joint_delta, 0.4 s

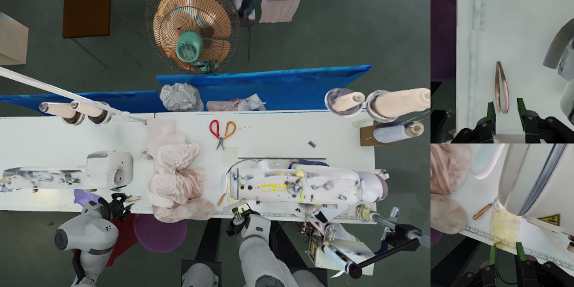R joints 23 -8 16 -146 7 150 7, 387 58 179, 14 15 -98, 46 -88 -7, 31. L joints 24 20 20 -132 -26 149 -41, 385 609 41, 9 -8 -99, 95 30 6, 36. Camera 635 86 902, 5 10 -99, 0 -100 -10

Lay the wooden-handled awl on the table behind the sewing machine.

R502520505503490513491501 L500500500500500500500499
